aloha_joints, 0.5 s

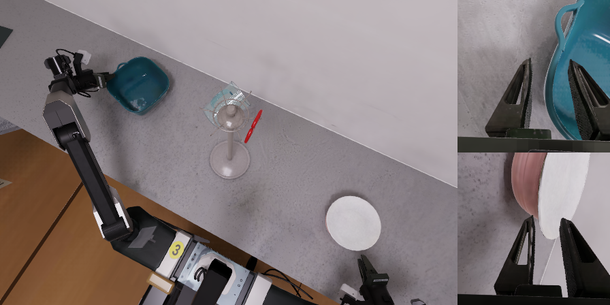R joints -47 93 -21 -10 58 -150, 254 -384 112, 72 43 -54, 47 26 84, 21. L joints 51 145 -115 19 -46 18, 447 696 87, 80 -11 -59, 9 -95 30, 30. Camera 128 7 990, 27 14 -95, 46 -89 0
[0.897, 2.529, -2.015, 0.331, -0.796, 0.323, 0.34, -0.812, 1.631, -0.363, -0.169, 1.017, -2.626, 0.24]

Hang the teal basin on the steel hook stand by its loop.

[0.875, 2.542, -1.959, 0.238, -0.781, 0.298, 0.00, -0.812, 1.631, -0.363, -0.169, 1.017, -2.626, 0.25]
